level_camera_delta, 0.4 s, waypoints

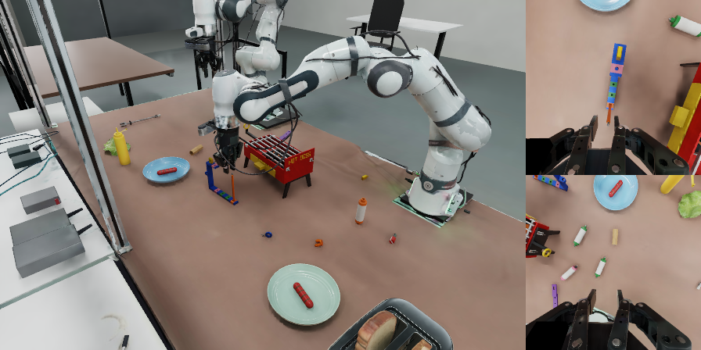R -248 464 1560, 0 100 0, -90 0 44, 36. L -121 649 1035, -2 100 0, 57 1 82, 26. Camera 806, 0 55 84, 100 0 0

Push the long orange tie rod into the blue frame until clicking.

R500500500500500500499 L603386525493485501499
